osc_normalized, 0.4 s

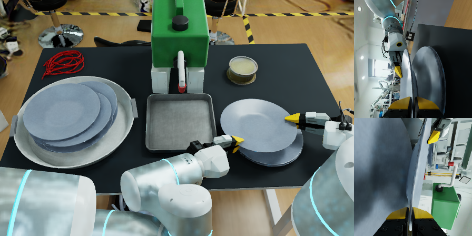R 670 -356 72, 37 88 -29, 7 28 96, 3. L 577 -178 82, 46 -85 -27, -25 17 -95, 4. Camera 57 38 845, 63 -2 -78, -2 -100 1

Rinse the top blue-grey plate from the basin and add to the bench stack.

[-0.010, -0.074, -0.019, -0.004, 0.002, 0.000, 1.00, -0.013, -0.080, -0.018, -0.003, 0.004, 0.001, 1.00]
